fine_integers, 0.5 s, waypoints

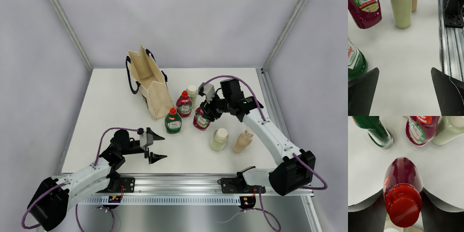R 283 -129 201, 41 60 -69, 83 -55 2, 46. L 142 64 129, 16 -98 -12, -99 -16 -3, 84. Camera -179 4 938, 52 2 -86, 1 -100 -1
28339,-12924,20087,-22830,-12413,-9940,4552,14238,6449,12943,14131,-12344,12807,8448

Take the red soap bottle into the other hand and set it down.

19690,-6477,17873,-18900,-16617,-6783,8,14251,6476,12968,14131,-12344,12807,8478
